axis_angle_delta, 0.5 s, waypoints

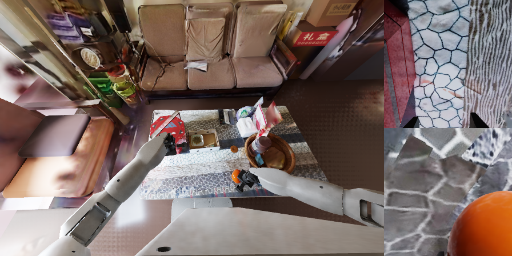R 280 -284 53, -1 0 -100, 70 71 -1, 5. L 443 206 208, 0 0 -100, -99 -10 0, 32. Base. Camera 158 59 997, 52 1 -86, -1 -100 -2

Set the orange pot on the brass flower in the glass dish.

right position: 5.5 3.8 6.3; rotation: 0.02 -0.31 -0.95 2.2; gripper: 0.0
left gripper: 3.2
base: 0.0 0.0 0.0
